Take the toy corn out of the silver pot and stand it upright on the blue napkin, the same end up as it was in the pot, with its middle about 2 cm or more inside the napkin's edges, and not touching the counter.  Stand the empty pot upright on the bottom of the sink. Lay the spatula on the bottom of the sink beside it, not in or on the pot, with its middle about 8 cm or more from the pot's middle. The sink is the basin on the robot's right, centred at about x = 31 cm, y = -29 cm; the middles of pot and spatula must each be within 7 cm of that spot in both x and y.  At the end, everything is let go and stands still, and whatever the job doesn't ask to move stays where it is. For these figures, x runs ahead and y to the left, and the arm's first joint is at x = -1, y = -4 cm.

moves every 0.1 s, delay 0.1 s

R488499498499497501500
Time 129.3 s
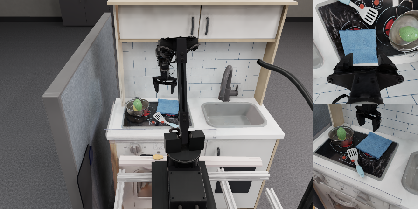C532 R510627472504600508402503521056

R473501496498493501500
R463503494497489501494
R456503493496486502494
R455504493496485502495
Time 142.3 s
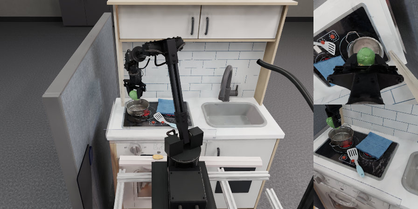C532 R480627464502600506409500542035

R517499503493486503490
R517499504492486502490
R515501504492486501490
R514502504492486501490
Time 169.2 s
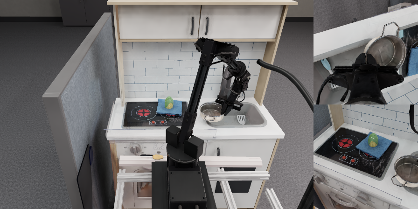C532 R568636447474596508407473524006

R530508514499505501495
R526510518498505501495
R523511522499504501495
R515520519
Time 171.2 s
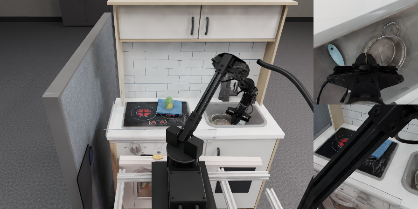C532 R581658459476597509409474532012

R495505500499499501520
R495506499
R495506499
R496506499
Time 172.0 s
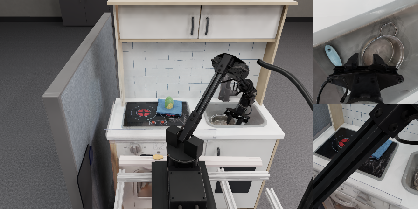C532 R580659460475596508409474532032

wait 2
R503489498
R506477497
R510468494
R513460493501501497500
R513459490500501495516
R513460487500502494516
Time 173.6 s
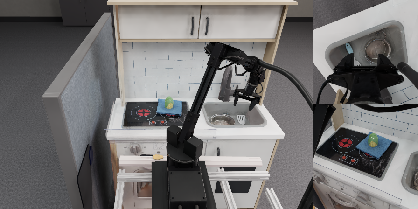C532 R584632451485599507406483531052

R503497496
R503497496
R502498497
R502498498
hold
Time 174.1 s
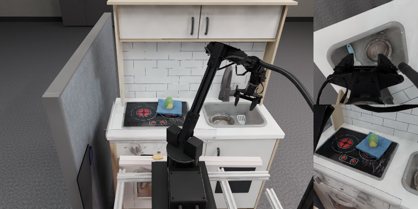C532 R585631450485599507407484532052

hold
hold
hold
hold
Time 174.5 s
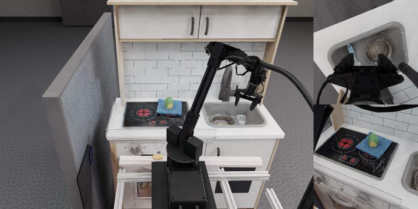C532 R585631450485599507407484532052

hold
hold
hold
hold
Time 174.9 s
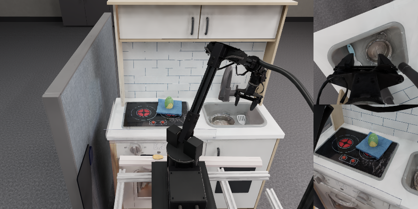C532 R585631450485599507407484532052

hold
hold
hold
hold
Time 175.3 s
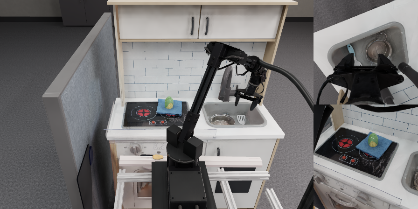C532 R585631450485599507407484532052

done
